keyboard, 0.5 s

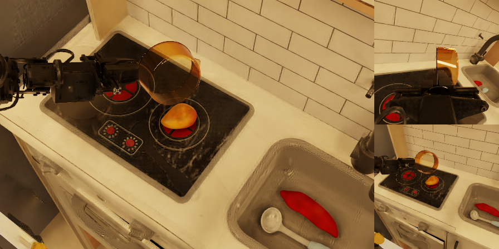R -79 526 402, 90 32 29, 40 -35 -85, 2. Camera 689, 0 86 52, 100 0 0

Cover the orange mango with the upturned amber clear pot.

> d16 f16 s30 k43 q17 l11 x2
